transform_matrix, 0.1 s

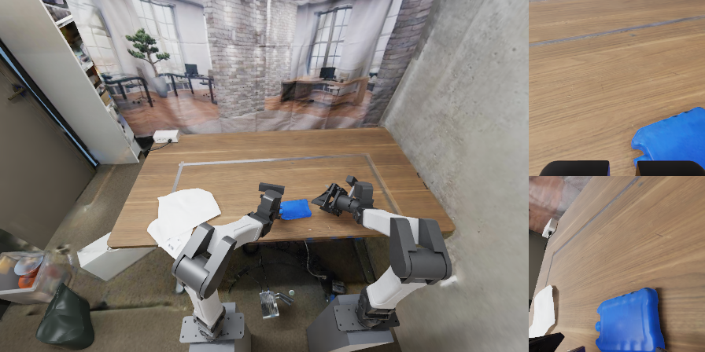R 387 -166 94, 70 56 -45, 3 -65 -76, 66. L 393 25 79, 82 -23 -53, -27 -96 0, 0. Camera -113 77 861, 66 -3 -75, -6 -100 -2
right matrix: 0.715 0.028 0.699 0.387 -0.517 -0.651 0.555 -0.166 0.471 -0.758 -0.451 0.094; gripper: 0.066
left matrix: 0.510 -0.274 0.815 0.393 -0.149 -0.962 -0.230 0.025 0.847 -0.004 -0.532 0.079; gripper: 0.000

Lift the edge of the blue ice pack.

right matrix: 0.692 0.046 0.720 0.410 -0.510 -0.674 0.534 -0.159 0.510 -0.737 -0.443 0.075; gripper: 0.070
left matrix: 0.361 -0.122 0.925 0.424 -0.028 -0.992 -0.120 0.018 0.932 0.018 -0.361 0.084
